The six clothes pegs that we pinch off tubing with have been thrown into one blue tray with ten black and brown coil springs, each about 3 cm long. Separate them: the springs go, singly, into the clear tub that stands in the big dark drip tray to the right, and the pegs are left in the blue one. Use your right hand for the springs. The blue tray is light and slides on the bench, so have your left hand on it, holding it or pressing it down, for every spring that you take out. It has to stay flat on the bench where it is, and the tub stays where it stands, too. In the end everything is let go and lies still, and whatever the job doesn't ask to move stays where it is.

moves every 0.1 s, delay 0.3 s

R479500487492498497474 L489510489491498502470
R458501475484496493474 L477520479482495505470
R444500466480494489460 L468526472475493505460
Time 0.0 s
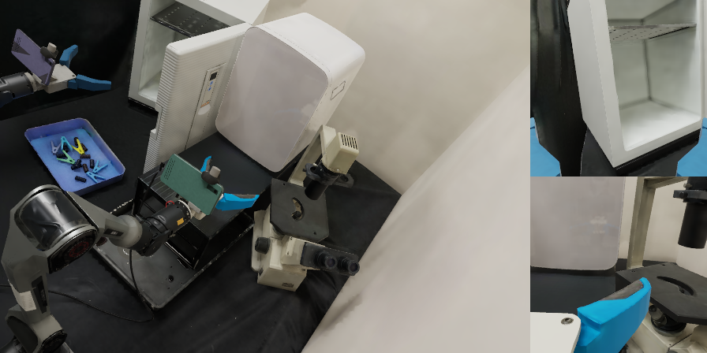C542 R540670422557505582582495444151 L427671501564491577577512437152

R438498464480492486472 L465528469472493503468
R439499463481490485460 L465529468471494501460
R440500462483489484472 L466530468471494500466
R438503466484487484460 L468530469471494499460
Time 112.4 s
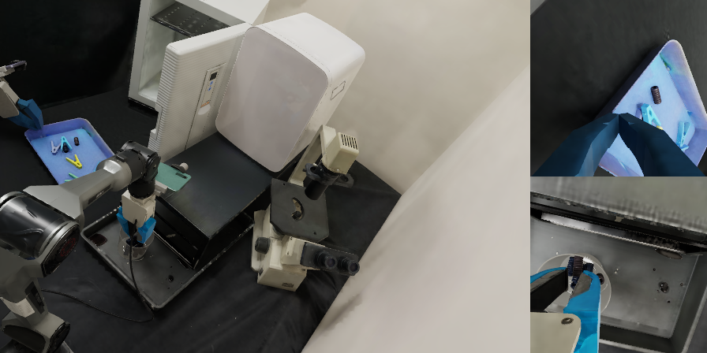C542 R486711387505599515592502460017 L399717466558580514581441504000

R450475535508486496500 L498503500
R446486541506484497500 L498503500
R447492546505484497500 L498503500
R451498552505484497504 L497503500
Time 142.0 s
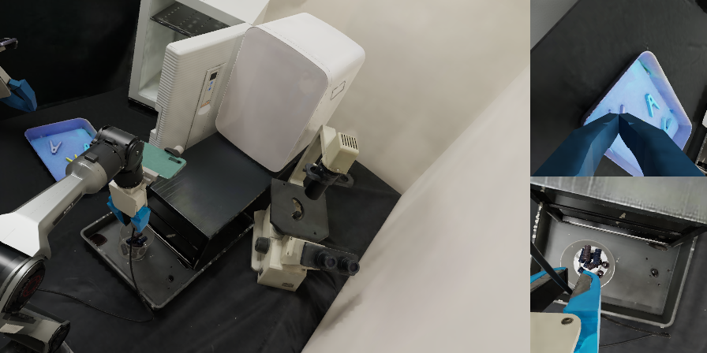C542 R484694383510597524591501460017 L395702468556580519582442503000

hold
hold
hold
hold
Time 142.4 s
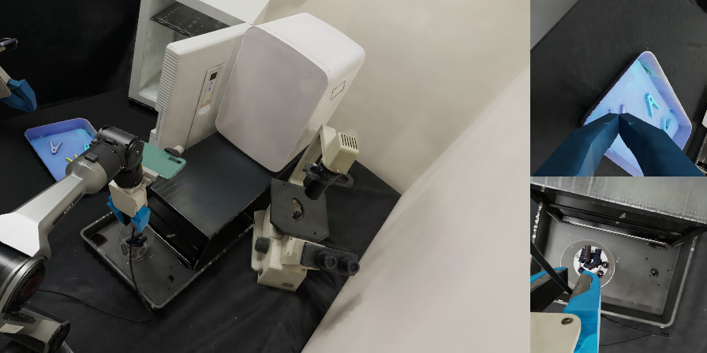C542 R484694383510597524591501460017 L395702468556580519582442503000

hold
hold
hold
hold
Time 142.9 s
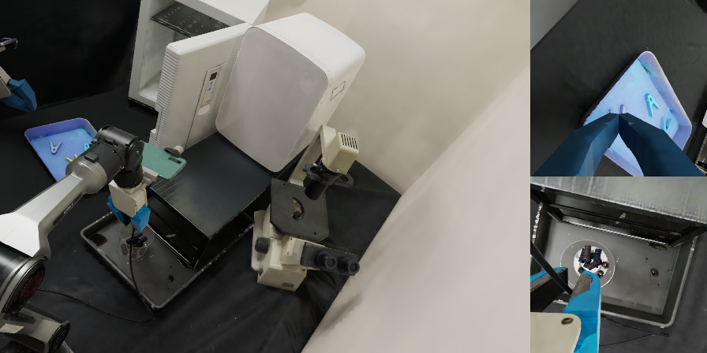C542 R484694383510597524591501460017 L395702468556580519582442503000

done
